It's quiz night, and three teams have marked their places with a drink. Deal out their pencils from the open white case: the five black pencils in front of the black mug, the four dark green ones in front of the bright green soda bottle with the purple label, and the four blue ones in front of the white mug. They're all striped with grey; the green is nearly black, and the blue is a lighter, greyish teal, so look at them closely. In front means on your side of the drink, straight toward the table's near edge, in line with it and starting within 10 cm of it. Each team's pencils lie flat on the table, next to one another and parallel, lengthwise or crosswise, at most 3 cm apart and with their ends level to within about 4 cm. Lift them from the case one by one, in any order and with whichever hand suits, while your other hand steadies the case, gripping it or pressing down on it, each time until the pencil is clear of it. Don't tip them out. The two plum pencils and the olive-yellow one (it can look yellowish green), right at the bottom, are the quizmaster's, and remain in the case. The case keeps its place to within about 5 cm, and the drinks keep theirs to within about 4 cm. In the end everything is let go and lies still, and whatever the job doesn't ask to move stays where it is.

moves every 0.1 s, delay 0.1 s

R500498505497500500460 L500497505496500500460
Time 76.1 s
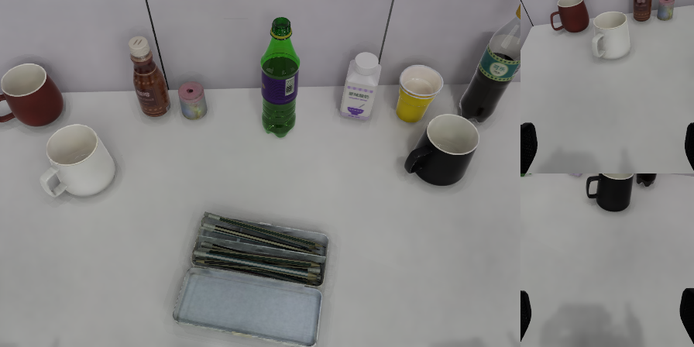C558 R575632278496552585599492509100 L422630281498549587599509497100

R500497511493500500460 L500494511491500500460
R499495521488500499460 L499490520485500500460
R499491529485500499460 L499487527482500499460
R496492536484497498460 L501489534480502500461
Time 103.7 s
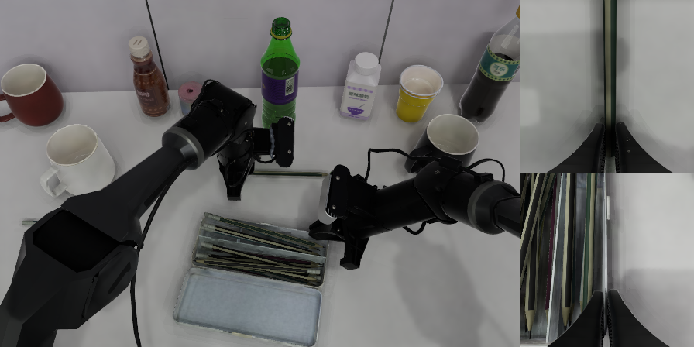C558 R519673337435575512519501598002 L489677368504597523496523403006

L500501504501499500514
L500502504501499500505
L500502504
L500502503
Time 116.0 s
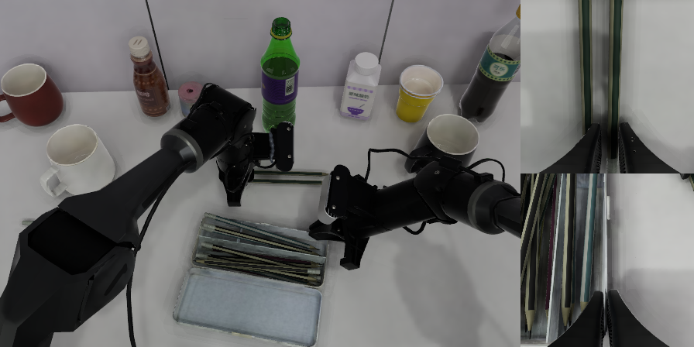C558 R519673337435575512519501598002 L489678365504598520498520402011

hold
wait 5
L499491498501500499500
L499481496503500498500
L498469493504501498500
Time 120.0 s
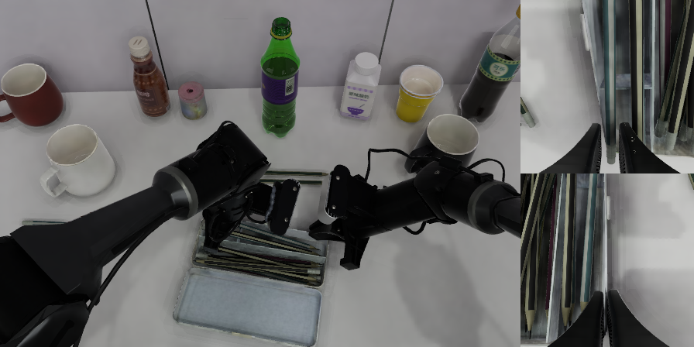C558 R519673337435575512519501598002 L483668341486597520471516406011

L499507501
L499507502
L499508502
L499508502
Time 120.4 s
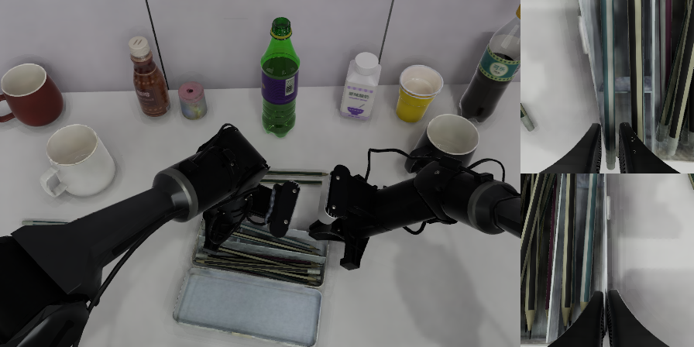C558 R519673337435575512519501598002 L483669341487597521471516406011

L498509501
L498508501
L498507501
L498506500
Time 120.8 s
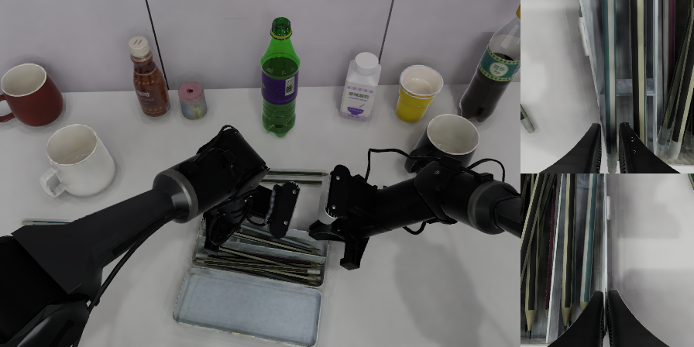C558 R519673337435575512519501598002 L483670341488597521471517406011

L498506500
L498506500
L499505501
L499503501
hold
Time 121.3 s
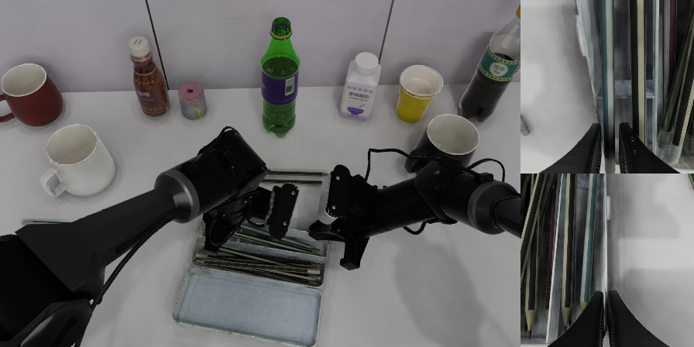C558 R519673337435575512519501598002 L483672341487597520471516406011

hold
hold
L501499500500500499495
L500499500500500499495
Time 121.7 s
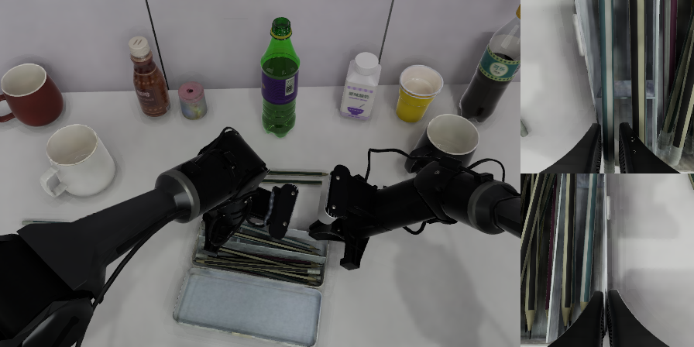C558 R519673337435575512519501598002 L482672341486597520471516406011

L500499500500500500495
L501499500500500500495
L501499500500500500495
L501499500500500500506
hold
L501498499
L500497498
L499494497500500499500
L498492496
L493491496498500497500
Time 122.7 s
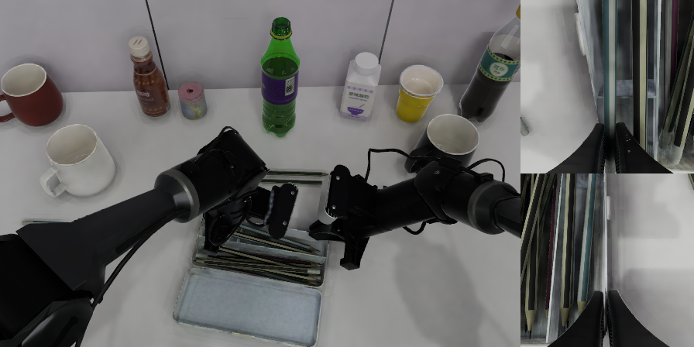C558 R519673337435575512519501598002 L482671342487597521471516406006

L489491496497500496500
L487492496495500495500
L488493497495501495500
L490494497496501496500
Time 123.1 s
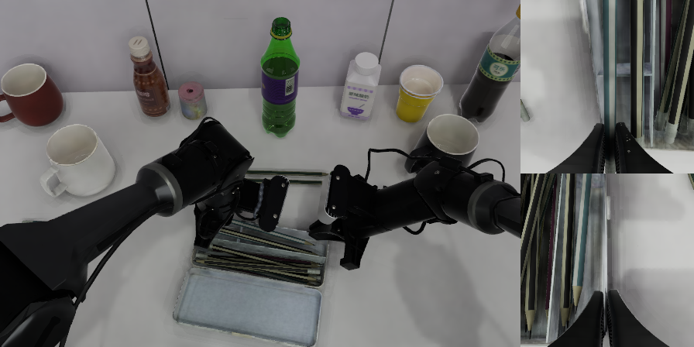C558 R519673337435575512519501598002 L480669341490598519473516405006

L493497497497501498500
L495496496496501496500
L494494496495501495500
L495492496494501494500
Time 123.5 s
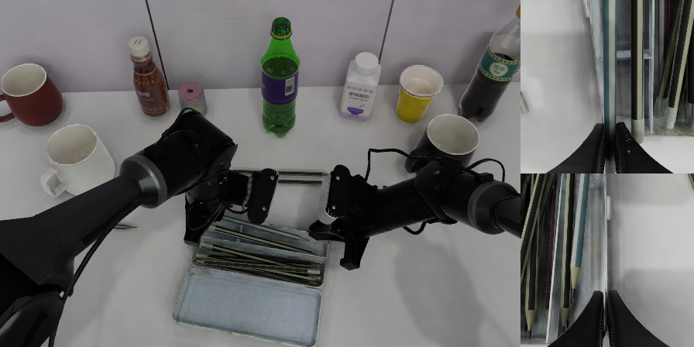C558 R519673337435575512519501598002 L478668342494599516474514405006

L495492496494500494500
L497493497496500496500
L500493498498501497500
L501494498
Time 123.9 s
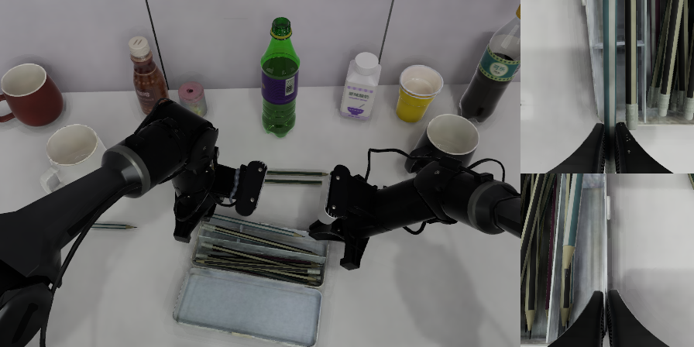C558 R519673337435575512519501598002 L475667342500600510475509404006

L501495498
L501495498
L501495499
L500496499
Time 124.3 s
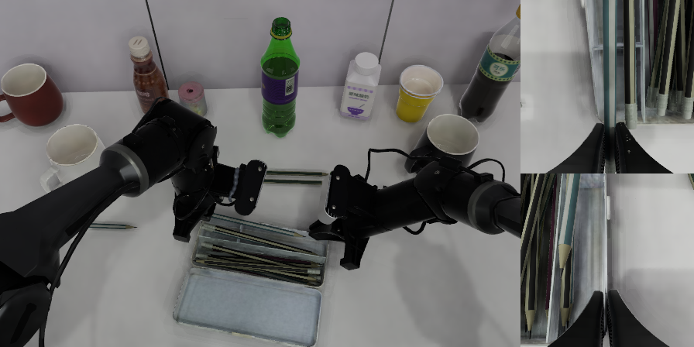C558 R519673337435575512519501598002 L476666341501600509474509404006

L500498499
hold
hold
hold
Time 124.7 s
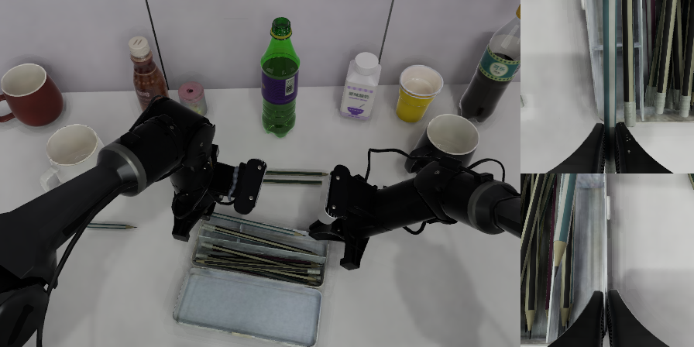C558 R519673337435575512519501598002 L476665341501600509474509404006

hold
L490501500501499500500
L480501500501498500500
L468501499502497500500
L461502500502496500500
L459503500503496500500
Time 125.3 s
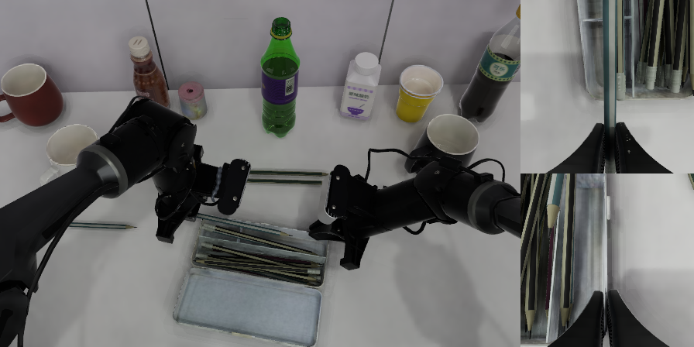C558 R519673337435575512519501598002 L469664340501600509477509403006

L459503500503496500500
L459504500503496500500
L459503500503497500500
L459503500503497500500
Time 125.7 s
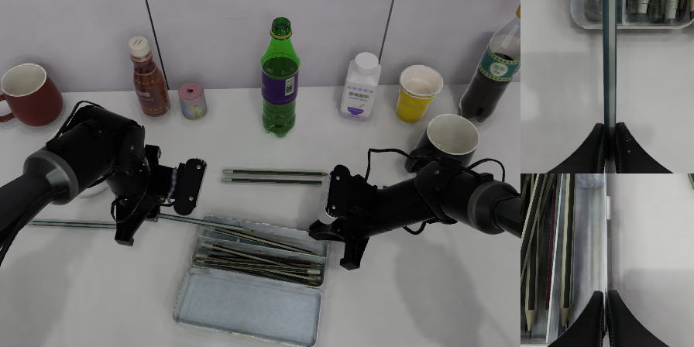C558 R519673337435575512519501598002 L454664340501599512482512402006

L460503500503497500500
L459503500503496500500
L459504499503496500500
L460505499503497499500
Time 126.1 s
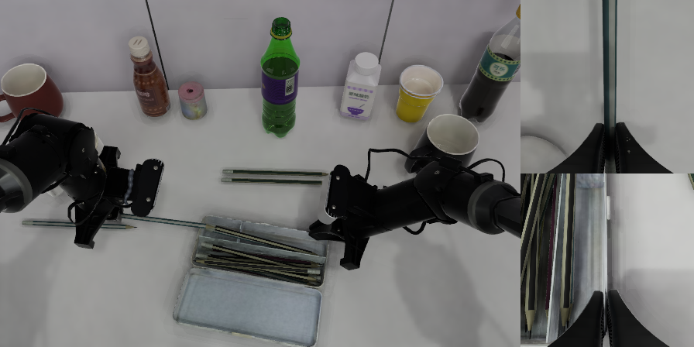C558 R519673337435575512519501598002 L440664340500599515487515402006

L460507499502497499500
L460508499502497500500
L460509499503497500500
L460509499503496500500
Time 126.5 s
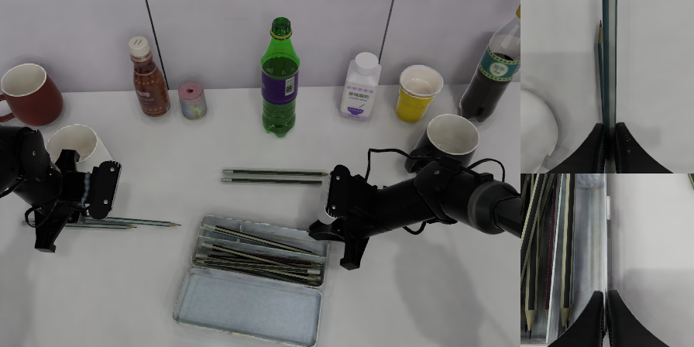C558 R519673337435575512519501598002 L428665340500599517491517402006

L460509499503496500500
L463511500502497500500
L468512500502498500500
L475513499502498499500
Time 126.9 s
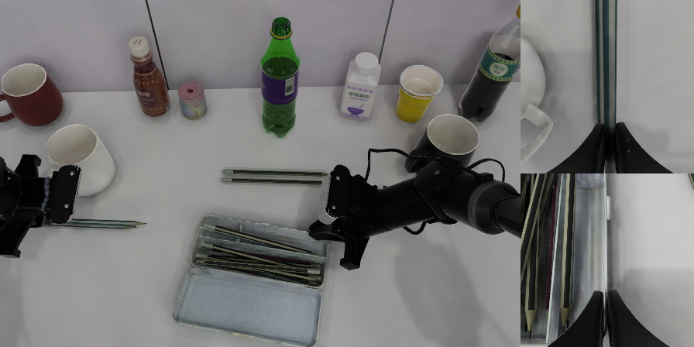C558 R519673337435575512519501598002 L413667340500598521496521402006

L485518499
L492521499
L496521499
L498520499
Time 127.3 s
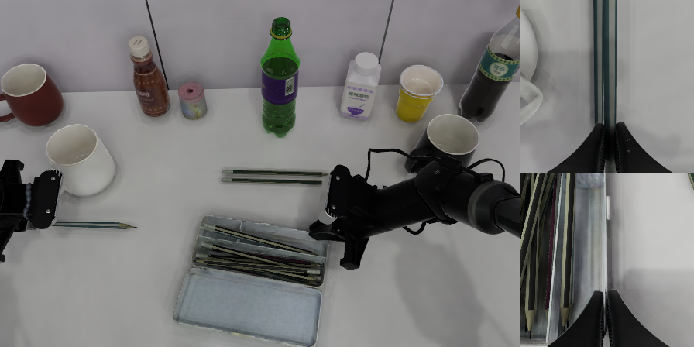C558 R519673337435575512519501598002 L408670340500597523497523403006

L498518499
L499515499
L500514498
L500515498
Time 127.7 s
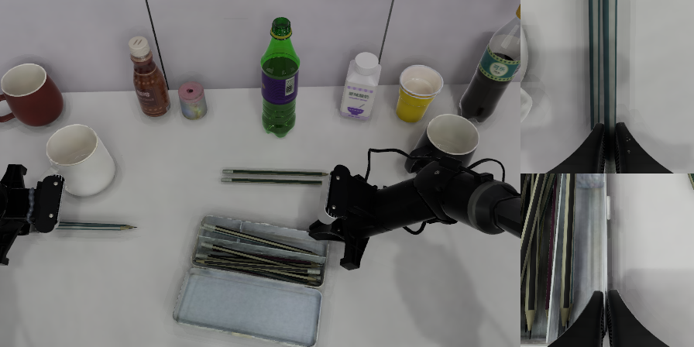C558 R519673337435575512519501598002 L407673340500597523497523403006

L500516498
L500514498
L500511498
L500509498498500500514
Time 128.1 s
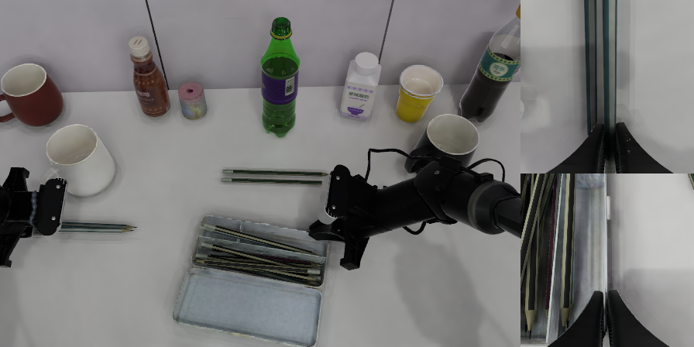C558 R519673337435575512519501598002 L407675340500597523497523403006

L500508497498500500507
L500508497
L500508498
L500507498
